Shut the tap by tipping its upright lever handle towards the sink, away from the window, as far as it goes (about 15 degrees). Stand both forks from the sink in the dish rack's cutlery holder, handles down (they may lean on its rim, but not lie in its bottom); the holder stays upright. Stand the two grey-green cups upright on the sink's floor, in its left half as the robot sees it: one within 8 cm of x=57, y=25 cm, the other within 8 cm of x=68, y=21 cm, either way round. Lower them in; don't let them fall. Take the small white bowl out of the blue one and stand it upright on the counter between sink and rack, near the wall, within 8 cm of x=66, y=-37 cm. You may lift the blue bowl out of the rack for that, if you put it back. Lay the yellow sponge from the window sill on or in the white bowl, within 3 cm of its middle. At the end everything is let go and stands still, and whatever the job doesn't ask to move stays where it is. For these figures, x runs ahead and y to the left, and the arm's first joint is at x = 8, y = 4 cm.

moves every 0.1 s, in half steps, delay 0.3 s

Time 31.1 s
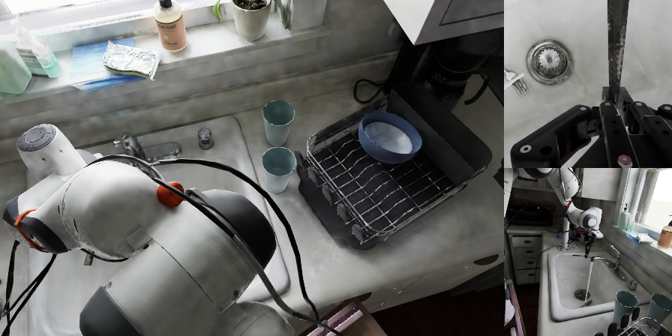C560 R407726340499600491401500510011e485605273

R587364512506516498490
R613384514510518498490
R641420517512522495490
R661452514514524495490
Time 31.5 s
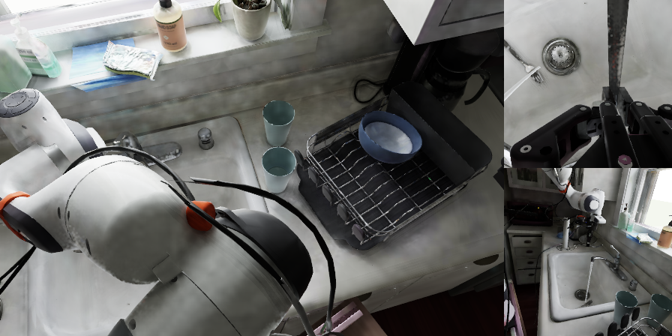C560 R413703341499600492401500513011e494599263

R675478511516524493490
R679490509518524491490
R677496511520522493490
R671496514522522493490
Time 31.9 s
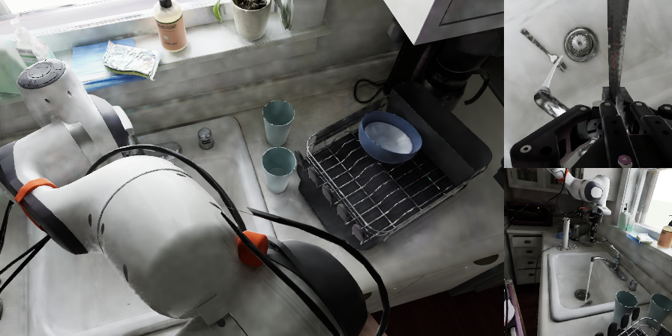C560 R433693345500600496403501524011e503595254

R671496516522522495490
R669494516524524493490
R667492520524524493490
R665490522526524491490
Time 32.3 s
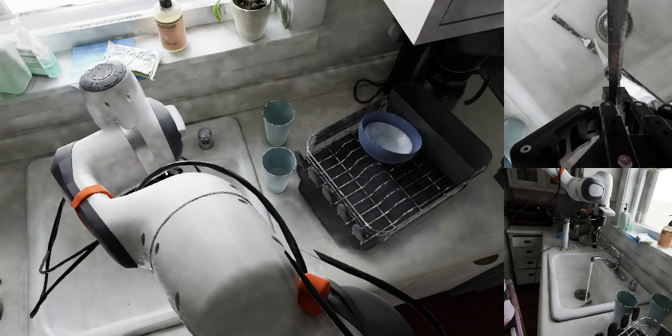C560 R458693347503600501406503535011e511593245

R661486526527526489490
R660486530527528487490
R658484534529532485490
R656482538529534483490
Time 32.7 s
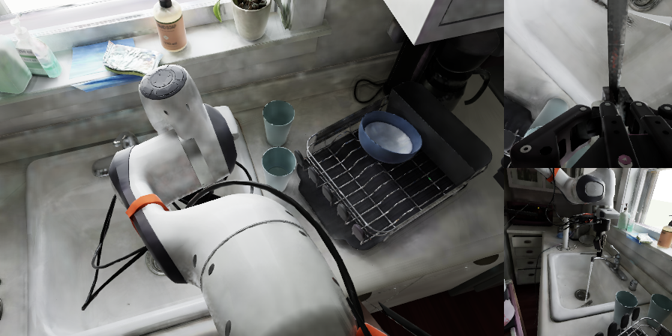C560 R483692351509599509411504545011e517594236

R654480544529534481490
R651478549531536478490
R649476553533536476490
R647474557533538474490
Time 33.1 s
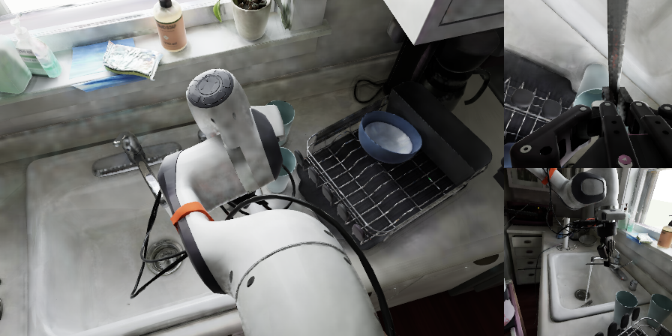C560 R508690356519597517419506558011e518594231

R647476561533538472490
R645476567531538472490
R646478571531536472490
R646476575531534472490
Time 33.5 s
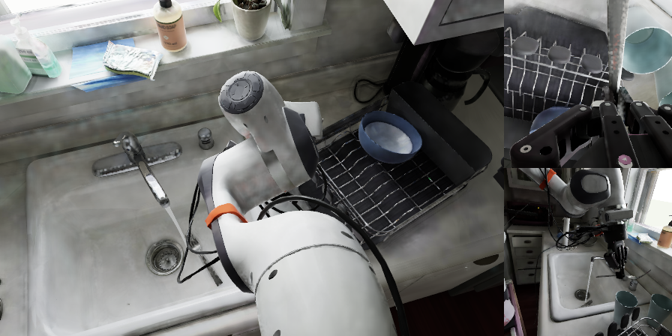C560 R531686362535590525431507572011e516594232

R648478573529532471490
R648480571527530471490
R649484567525528473490
R651486565525526473490
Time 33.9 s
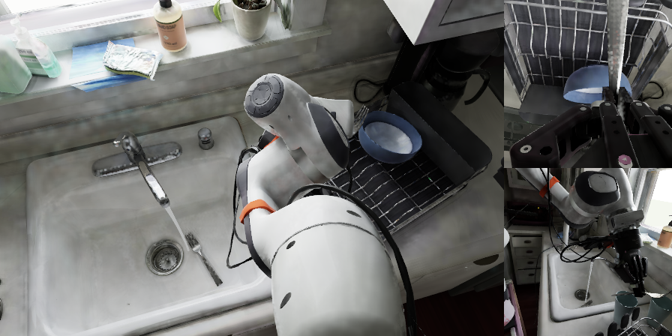C560 R555683369553580528446506584011e515593238

R655488560523524475490
R657492558523522475490
R659494552521520475490
R659496548519518477490
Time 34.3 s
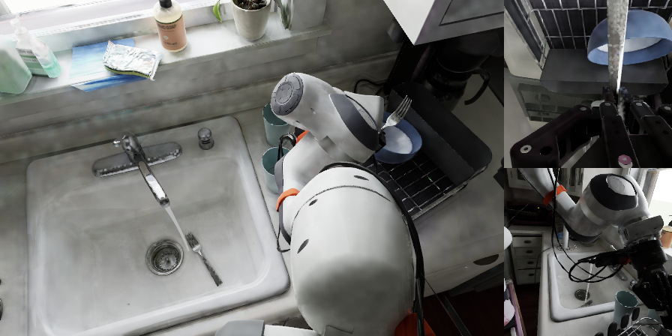C560 R578681374567569526459506591011e516594248

R660500546517516477490
R660500544515514477490
R662500542515512475490
R662502542515512475490
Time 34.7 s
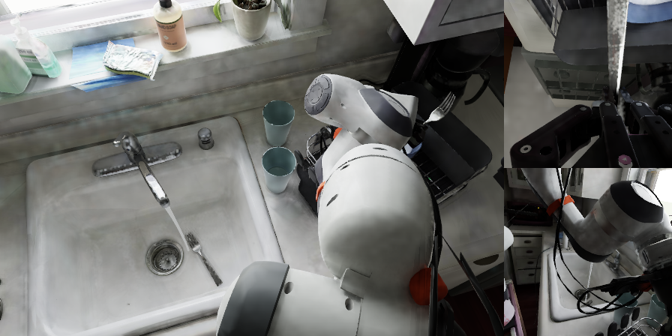C560 R602681376578559521471504596011e521596259

R662504542515512475490
R662504542513510477490
R634528539511508485490
R608550537510504492490
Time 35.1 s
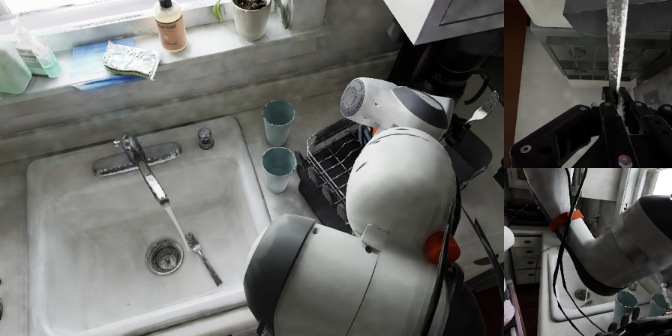C560 R626681377586549515480504598011e526600270

R564574533508500502490
R534588530506496508490
R513584527504496510490
R507574522504496510490
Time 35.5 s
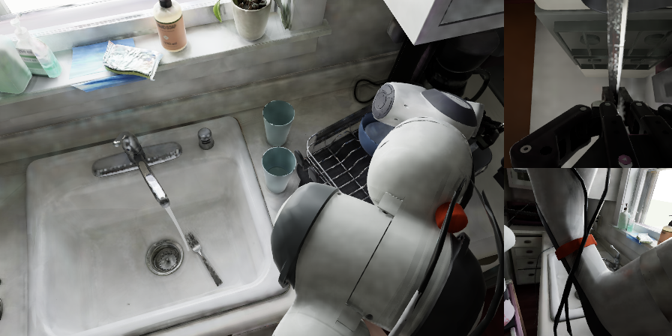C560 R643688377588545511487503599011e532606280

R505564520506496510490
R505560518506498510490
R505560516506498510490
R505560516506498510490
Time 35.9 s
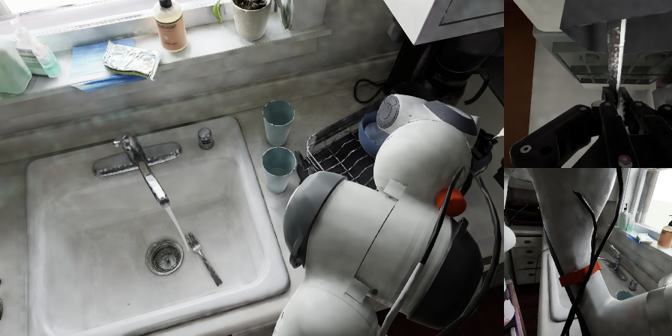C560 R645701378586550511485503599011e536610286

R503542518506498506490
R503524518506498504490
R503508520508498502490
R501500518508498502490
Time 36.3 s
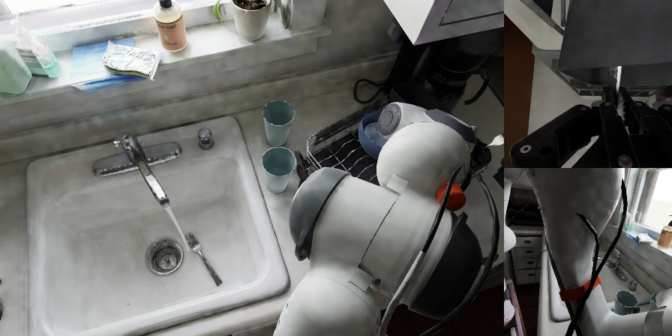C560 R645709378584554511485503599011e538613289

R501498518508498502520
R501500516508498502520
R503502512506498502519
R502504508504498500509
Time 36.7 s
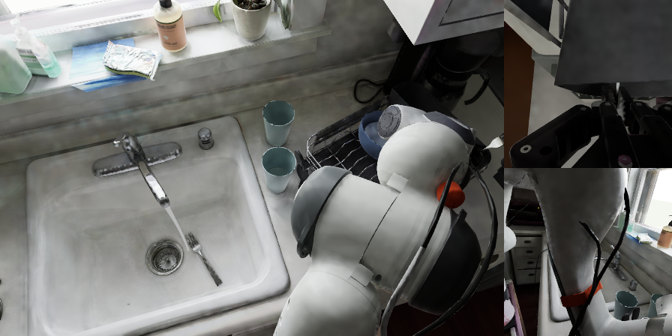C560 R645710379583554511485502599011e538614290

R502504504
hold
hold
hold
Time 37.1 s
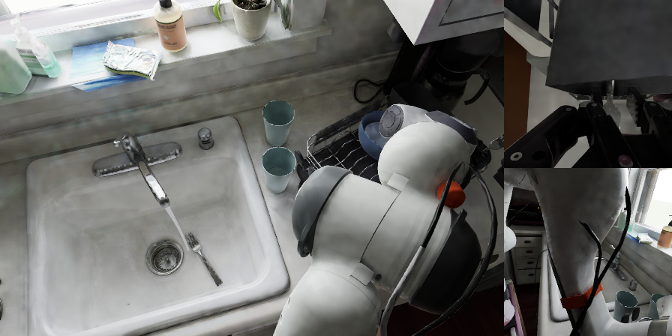C560 R645711380583555513485499599031e539614290

hold
hold
hold
hold
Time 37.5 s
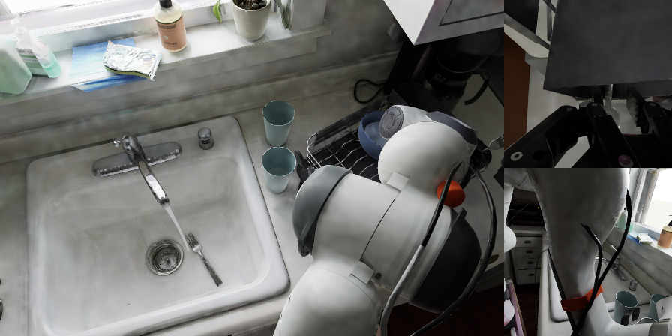C560 R645711380583554514484499599030e539615290

hold
R480468497
R464438494
R427410492496494504500
R397394481492488508500
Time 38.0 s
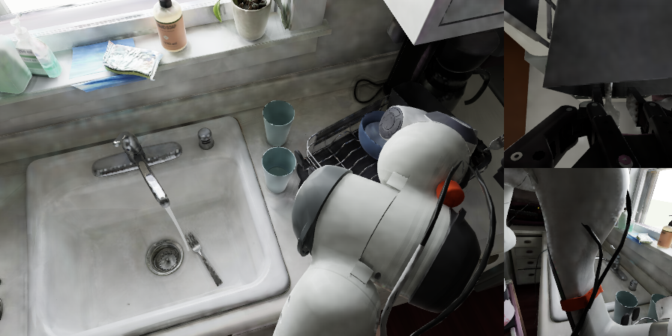C560 R645710380583554514484499599030e538614289

R364414473485478515500
R342442466479468519500
R332470464475460523500
R330486466475456527500
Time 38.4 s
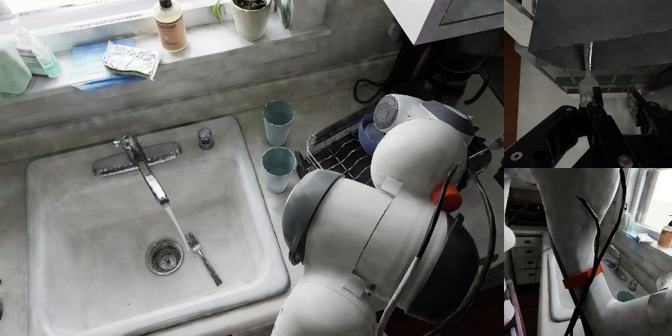C560 R636698384581555520477499597030e534608284

R334490468475454527500
R336488472475452525500
R339488474475452523500
R339488474475450523500
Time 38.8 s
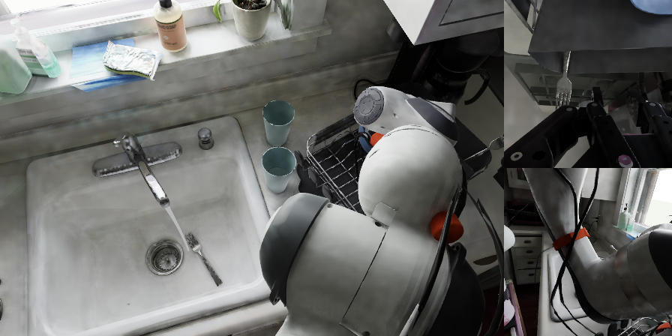C560 R613695385569566530457504590030e527601272

R341492474475450521500
R342494472473450519500
R348498469473450517500
R350500469471450517500
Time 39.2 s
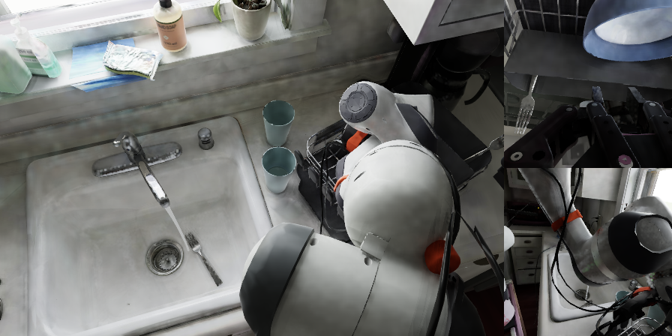C560 R591694385553576537437507577030e523597263

R356504465469450516500
R360506463469450514500
R362508461467450512500
R364512459467450512500
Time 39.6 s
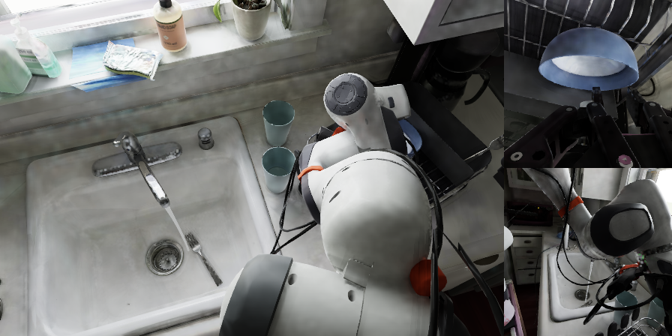C560 R569694385536585538420508559030e519595257

R368514458466448510500
R370514458466448510500
R374516458464448510500
R376516460464450508500
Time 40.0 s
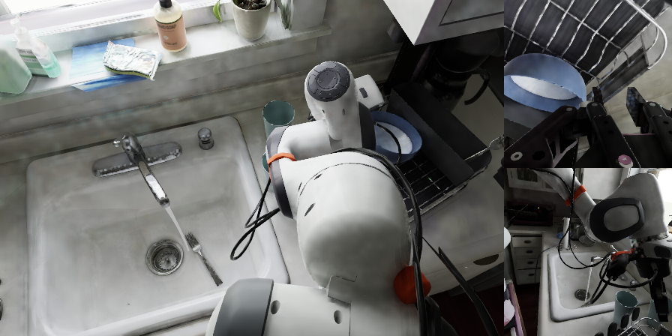C560 R550696384524592532408511537030e517594254

R380514464464450508505
R382514468464450508505
R384518472464450506505
R387522476462450506500
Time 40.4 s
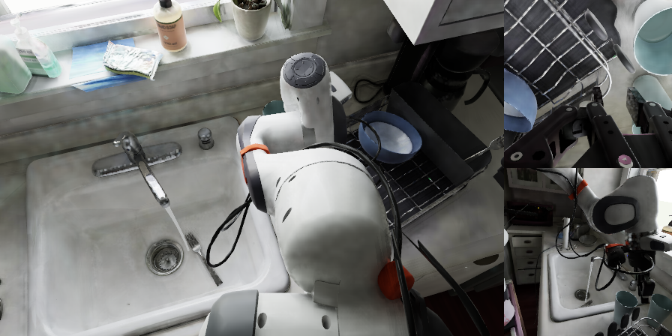C560 R532700379515597521402513513031e515594254

R399522479466456506500
R413520484470460507500
R441512489480472507500
R466506492486482507500
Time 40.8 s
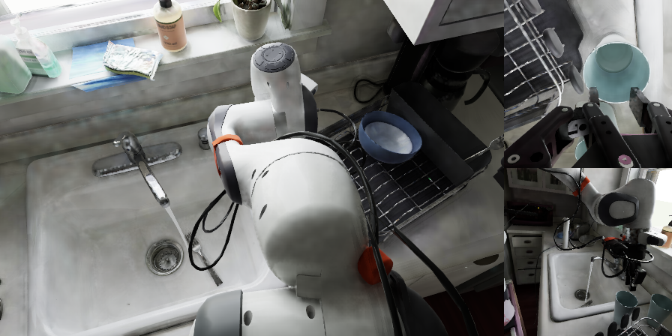C560 R518702376511599510401512491036e514595256

R480500493490490506500
R484496491492492506500
R484496491492494506500
R485496489492494506500
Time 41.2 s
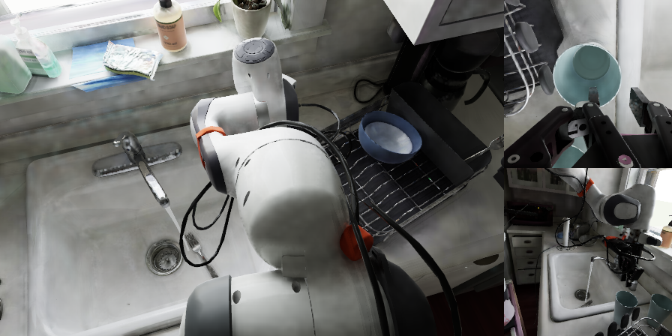C560 R511705375510599503403511479036e512595260

R488496493494494504500
R492498496
hold
hold
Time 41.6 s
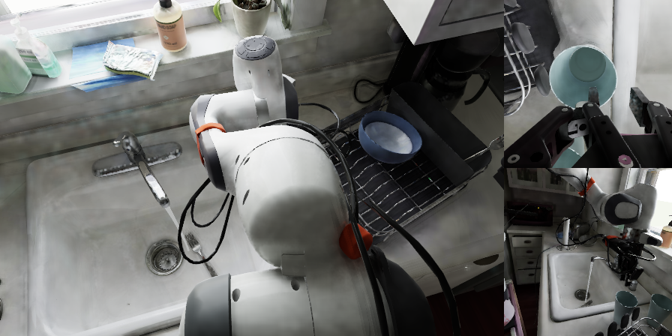C560 R509704374508600501403508477036e512595261

hold
hold
hold
hold
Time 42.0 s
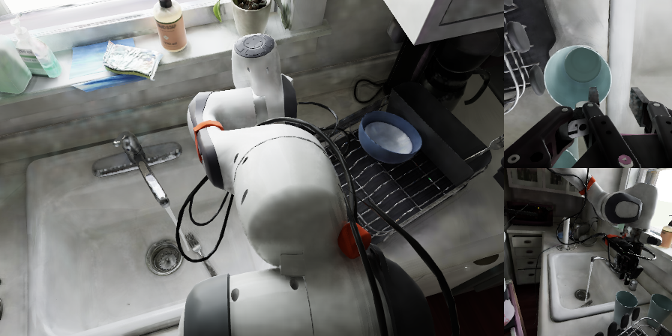C560 R509704374508600500403507475036e512595261

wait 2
R498532502
R498564502
R498590504
R498606504
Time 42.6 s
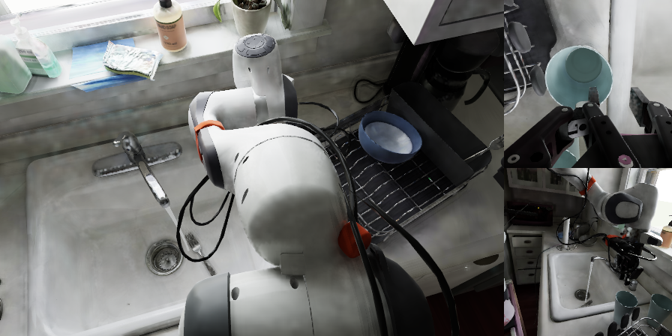C560 R509705374508600500403507476036e512596262

R498602502
R500592500
R500560500
R500532500506504500500
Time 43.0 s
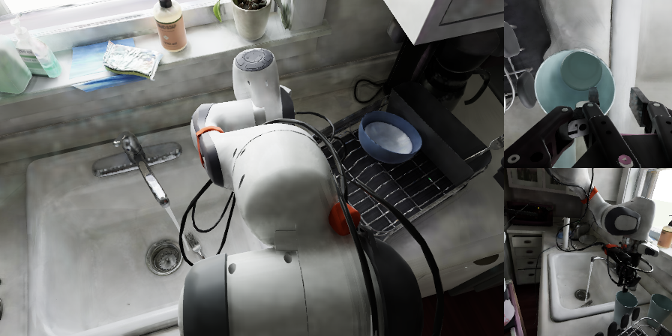C560 R509718374508600498404507475036e511597268

R500510500506504502464
R500500498506504502464
R500500498506504500467
R500500496506502500478
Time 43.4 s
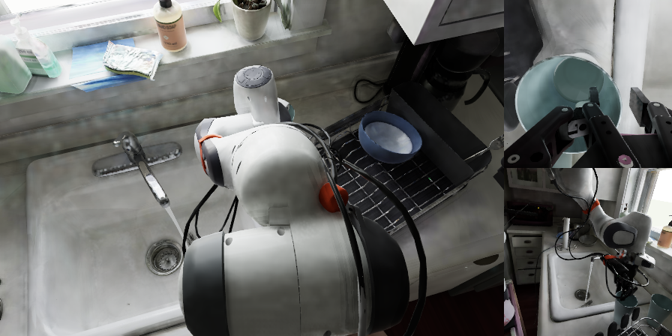C560 R509725375508600498404507474035e510599272

R500500494504502500488
R500500492
R500504490
R500504492
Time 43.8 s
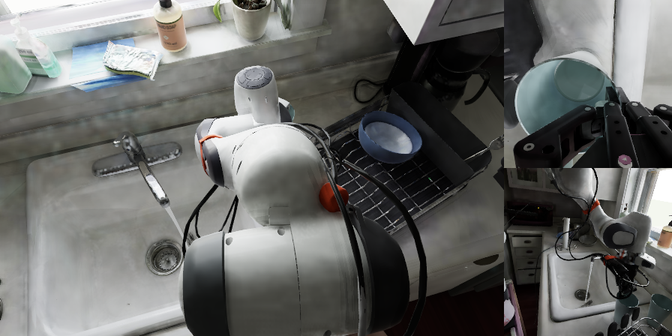C560 R509725376508600500403507475004e510599272

R500476492
R500448492
R500426494
R500410498
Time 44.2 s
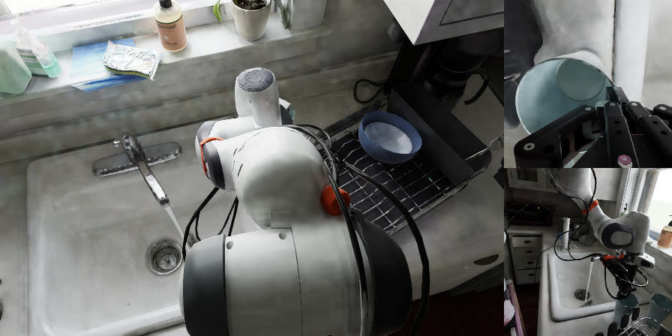C560 R509725375507600501403507476004e511598270

R500422502
R500442506
R500464508
R502478508
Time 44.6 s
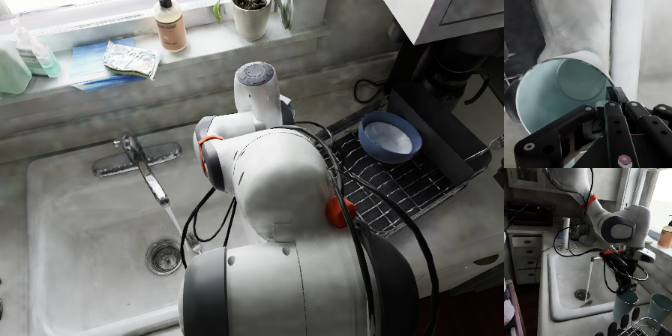C560 R509717374507600501403507476004e511597267

R502482510
R502482510
R502484510
R502488510
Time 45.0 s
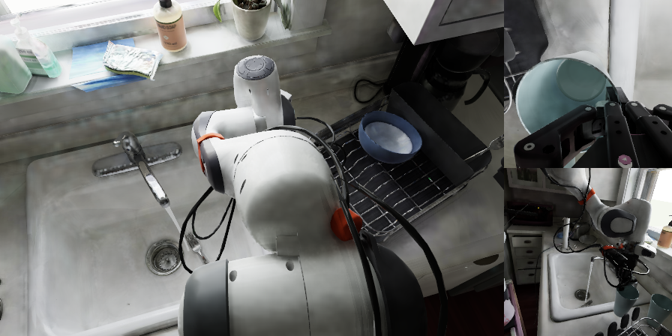C560 R508715373507600501403507476004e511596264

R502494508
R502500504
R502502502
R502504502
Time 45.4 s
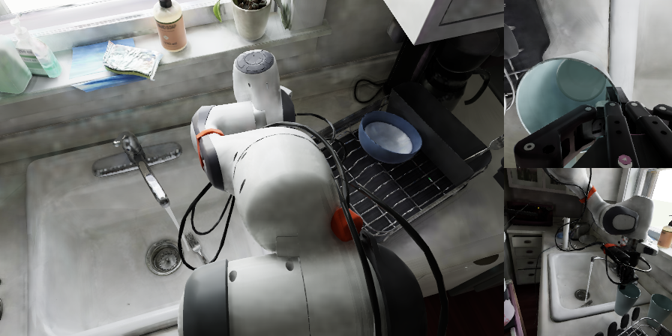C560 R508713374507600500403507476004e511596264

R502504502
R502504502
hold
hold
